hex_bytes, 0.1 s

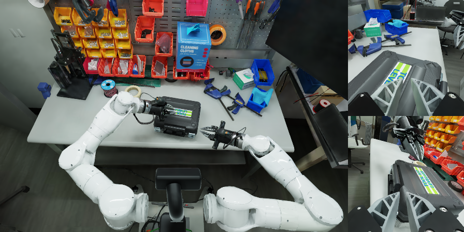R 171 904 514, -84 31 44, 35 -31 88, 10. L 16 892 627, 86 48 18, 20 2 -98, 12. Camera 1061, 2 83 56, 100 -2 0

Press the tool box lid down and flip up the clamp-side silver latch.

78578782B8057D7827E347FD81C81C7E37D1810E8E
